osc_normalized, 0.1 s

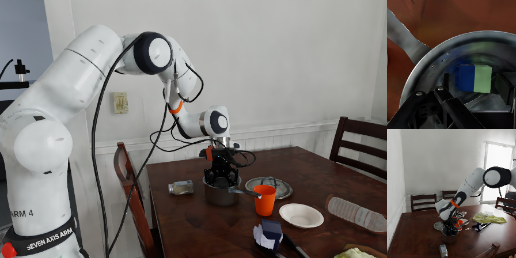R 596 -49 37, -29 -26 -92, -43 89 -12, 62. Camera -125 -592 527, 70 67 -24, 69 -73 -3

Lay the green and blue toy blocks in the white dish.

[0.000, 0.000, 0.000, 0.000, 0.000, 0.000, -0.39]
